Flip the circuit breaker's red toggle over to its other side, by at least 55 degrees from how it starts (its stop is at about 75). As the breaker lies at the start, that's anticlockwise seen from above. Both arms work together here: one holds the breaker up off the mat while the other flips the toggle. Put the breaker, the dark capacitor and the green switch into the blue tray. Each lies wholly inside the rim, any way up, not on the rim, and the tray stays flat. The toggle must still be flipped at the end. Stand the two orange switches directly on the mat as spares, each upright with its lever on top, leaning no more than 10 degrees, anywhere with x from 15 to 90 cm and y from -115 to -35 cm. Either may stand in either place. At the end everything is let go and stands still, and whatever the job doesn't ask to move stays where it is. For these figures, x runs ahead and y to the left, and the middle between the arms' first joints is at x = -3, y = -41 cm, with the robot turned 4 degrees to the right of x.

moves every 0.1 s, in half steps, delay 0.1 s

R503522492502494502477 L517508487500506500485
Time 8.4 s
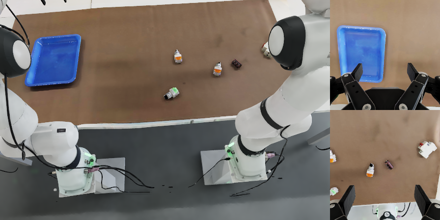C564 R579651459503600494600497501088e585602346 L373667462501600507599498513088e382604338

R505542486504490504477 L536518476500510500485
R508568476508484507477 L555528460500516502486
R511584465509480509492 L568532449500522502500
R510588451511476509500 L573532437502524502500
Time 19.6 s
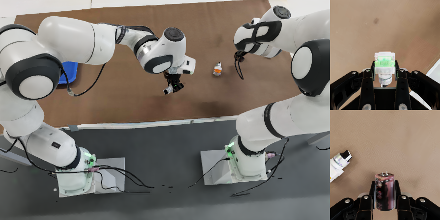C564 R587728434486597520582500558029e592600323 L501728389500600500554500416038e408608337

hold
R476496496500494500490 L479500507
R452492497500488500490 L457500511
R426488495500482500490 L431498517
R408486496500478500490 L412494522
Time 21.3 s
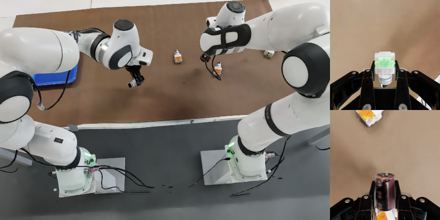C564 R537726431483598512549498587029e585600330 L452727400500600498554499416038e394601316

R394504499498476506490 L412490524
R394504499498474506490 L412492524
R394504499498474506490 L412492524
R394502499498472506490 L412492524
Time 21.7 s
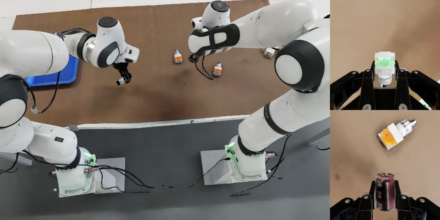C564 R524726431482598510540498592029e582600335 L440726402500600498554499416038e392600313

R394502499496472506490 L412490524
R394502501495472508490 L412490524
R394504501497472508490 L410490524
R394506501497472508490 L410490524
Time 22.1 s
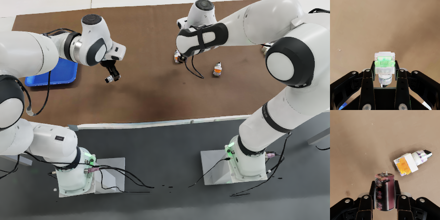C564 R509725430481598507528499596029e577602340 L426726406500600499554499416038e390600310

R392508498497472508490 L410490524
R392508498497470508490 L408490524
R392508498497470508490 L406492523
R392508500497470508490 L404492523
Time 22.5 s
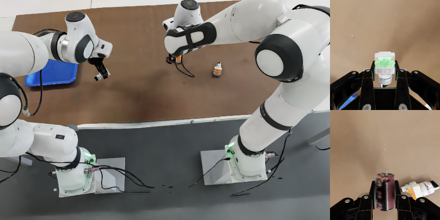C564 R495726429480598505516499599029e571604345 L413725409502600499555498416038e388600309

R394512501497472508490 L402492525
R394514501497472508490 L400492525502502506490
R396522501497472508490 L400492525502502506490
R398528501497470508490 L400490525502504506490
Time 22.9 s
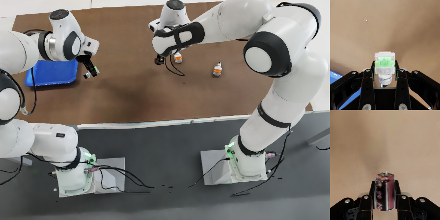C564 R478728428477597501502499600029e564608352 L398725412503600499555498417038e386600309

R416542502498474506490 L400490527502504506490
R434552503498478506490 L400490529502504506490
R458552505500484506490 L400492531502504506490
R475546508500490506490 L399494533500504506490
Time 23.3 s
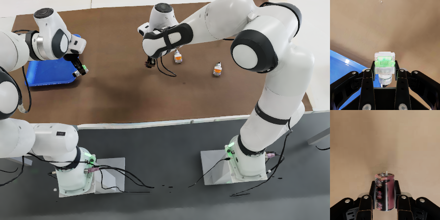C564 R470734428477597497494501600029e560611357 L386724414503600501555499417038e385600309

R483532509502494506490 L397498535500504506490
R487518507504494506490 L397502537498504506490
R487510507504494506490 L395508539496504506490
R490506505504494506490 L395514541496504506490
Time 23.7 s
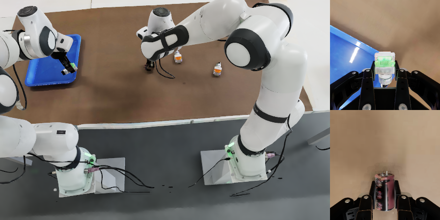C564 R469739428477597497492502600029e557614360 L372723416503600502555500417038e383600311

R490508505504496506490 L403532539495504508490
R490510505504496506490 L413544536495504508490
R490510505504496506490 L434544531495504508490
R490508505504496506490 L452550529497504508490
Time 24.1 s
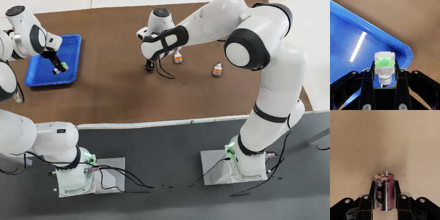C564 R469739428477597497492502600029e557614360 L361727418503600501555499417038e381600317

R490506505504496506490 L466548528497504508490
R490504505504496506490 L472546524498504506490
R492502503502496506490 L474536522498504506490
R494502502 L477532520500504506490
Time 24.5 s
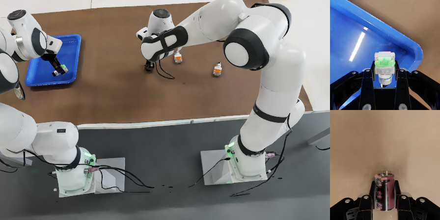C564 R468740429476597497491500600029e557614361 L359732419503600500555498417038e381601322

L478528521500504506490
L480528521500504506490
L483524519500504506490
L483526519500504506490
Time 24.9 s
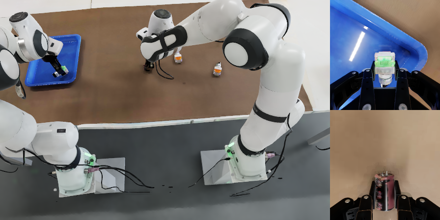C564 R467740429474597497490500600029e557615361 L359734420502600500555499417038e380601324

L483526517500504506490
L483526517500504504490
L485526515500504504490
L485522515
